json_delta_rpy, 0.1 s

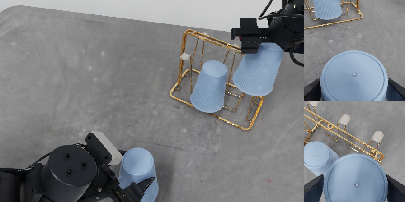R 465 -196 250, 54 11 -83, 20 -98 0, 63. L 232 3 123, 69 -53 -49, -61 -79 0, 64. Camera -27 -81 622, 64 14 -76, 22 -98 0

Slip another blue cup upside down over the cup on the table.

{"right": {"position": {"x": -12.2, "y": 8.4, "z": 0.4}, "rotation": {"roll": 0.0, "pitch": 0.1, "yaw": 0.1}, "grip": 0.48}, "left": {"position": {"x": 0.4, "y": 0.7, "z": -10.8}, "rotation": {"roll": -0.1, "pitch": 0.0, "yaw": -0.2}, "grip": 0.48}}
